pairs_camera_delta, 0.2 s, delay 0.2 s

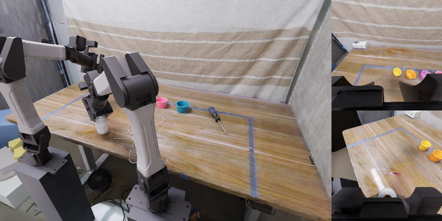R -304 39 820, -43 32 84, 79 -33 52, 46. L -375 -203 990, 22 -2 98, 97 12 -21, 74. Camera 539, 0 -85 -53

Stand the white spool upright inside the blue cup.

R: position x=-3 y=-54 z=-28 rotation rx=+3.0 ry=-1.2 rz=+2.0 grip=-11 | L: position x=+0 y=+0 z=+0 rotation rx=+0.0 ry=+0.0 rz=+0.1
